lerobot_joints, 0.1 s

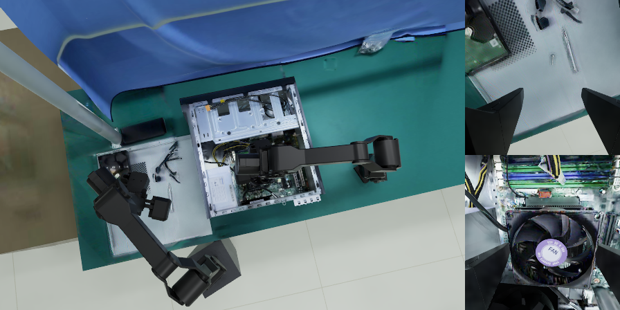R joints 60 107 84 -60 -1 80, 184 17 85, 4 10 -99, -33 -94 -11, 84. L joints 13 94 83 -79 2 56, 283 372 145, 1 -4 -100, -69 -73 2, 60. Camera 134 168 1140, 13 -10 -99, -52 -85 1
{"right_j1.pos": 60.4, "right_j2.pos": 107.5, "right_j3.pos": 84.0, "right_j4.pos": -60.0, "right_j5.pos": -0.6, "right_j6.pos": 79.5, "right_grip.pos": 98, "left_j1.pos": 13.2, "left_j2.pos": 94.0, "left_j3.pos": 83.4, "left_j4.pos": -79.3, "left_j5.pos": 2.3, "left_j6.pos": 56.5, "left_grip.pos": 70}

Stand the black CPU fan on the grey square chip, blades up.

{"right_j1.pos": 60.4, "right_j2.pos": 107.8, "right_j3.pos": 84.3, "right_j4.pos": -60.3, "right_j5.pos": -0.7, "right_j6.pos": 79.5, "right_grip.pos": 100, "left_j1.pos": 13.2, "left_j2.pos": 94.0, "left_j3.pos": 83.4, "left_j4.pos": -79.3, "left_j5.pos": 2.3, "left_j6.pos": 56.5, "left_grip.pos": 70}
